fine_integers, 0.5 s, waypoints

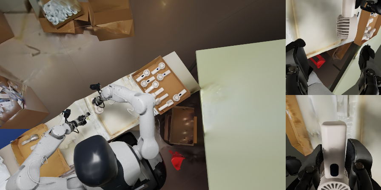R 474 -22 181, 15 68 -72, -4 -72 -69, 35. L 387 65 240, 22 -64 -73, 18 -71 68, 77. Camera 102 -268 1490, 19 -9 -98, -47 -88 -1
47409,-2246,18119,-23727,1220,-1568,3458,38657,6538,24013,23803,3191,1798,7707

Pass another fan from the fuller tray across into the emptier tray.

47983,276,17963,-23577,627,-1509,0,38703,5072,24112,23615,2527,1796,7786
